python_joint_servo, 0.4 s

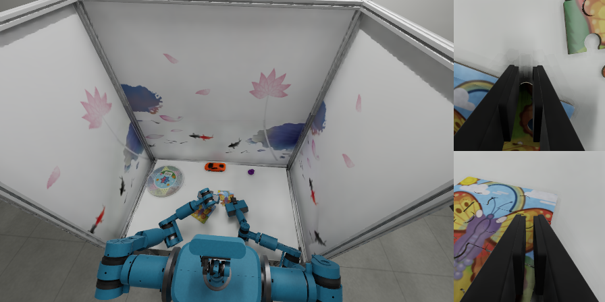R joints 121 -90 13 78 -26 -57 -108, 538 -38 18, 82 29 -49, 34 -94 1, 5. L joints -115 -101 147 -91 -4 104 -50, 507 116 27, 27 -4 -96, -14 -99 0, 10. Camera -83 -29 1294, 65 4 -76, 8 -100 1
right.servo_j([2.112, -1.578, 0.232, 1.367, -0.454, -0.997, -1.882])
right.gripper.move(0.005)
left.servo_j([-2.014, -1.769, 2.563, -1.591, -0.066, 1.818, -0.881])
left.gripper.move(0.010)

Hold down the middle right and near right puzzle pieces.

right.gripper.move(0.004)
left.servo_j([-2.020, -1.781, 2.563, -1.567, -0.063, 1.814, -0.902])
left.gripper.move(0.006)
